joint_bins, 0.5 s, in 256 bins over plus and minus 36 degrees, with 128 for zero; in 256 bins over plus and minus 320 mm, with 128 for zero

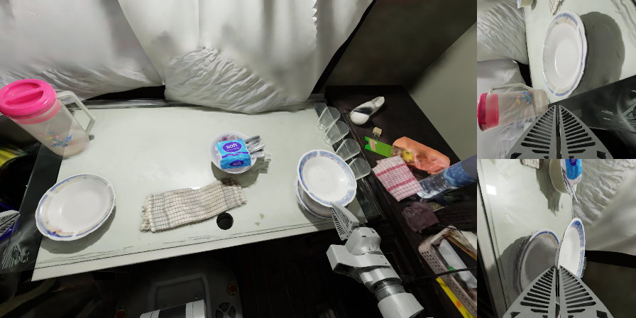R joints -86 -8 42 -107 -73 28 50, 338 -540 137, 87 -16 -47, 46 -7 88, 3. L joints 59 53 24 -58 41 -37 -15, 462 377 86, 79 -37 -50, -45 21 -87, 3. Base. Camera 222 -118 729, 47 -21 -86, -18 -97 14

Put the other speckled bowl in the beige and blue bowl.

123 130 137 125 125 131 129 0 128 128 128 128 128 128 128 7 128 128 128
